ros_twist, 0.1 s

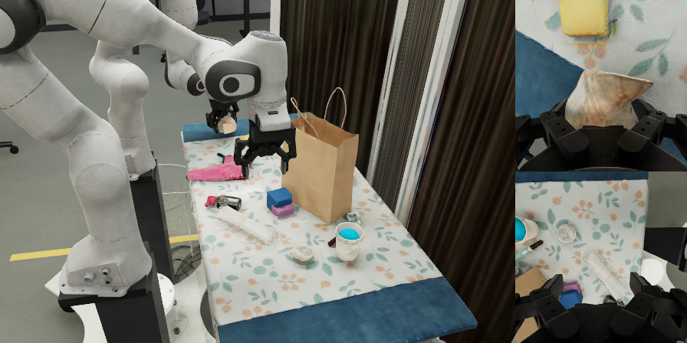R 371 -238 260, 0 0 -100, -100 -6 0, 85. L 349 456 39, 18 11 -98, -83 -51 -21, 85. Camera 200 -1069 818, 15 82 -55, 98 -18 0

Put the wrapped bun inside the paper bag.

right_twist: {linear: {x: 0.000, y: 0.000, z: 0.000}, angular: {x: 0.00, y: 0.00, z: 0.00}}
right_gripper: {position: 0.085}
left_twist: {linear: {x: -0.001, y: -0.006, z: 0.000}, angular: {x: 0.00, y: 0.00, z: 0.00}}
left_gripper: {position: 0.085}
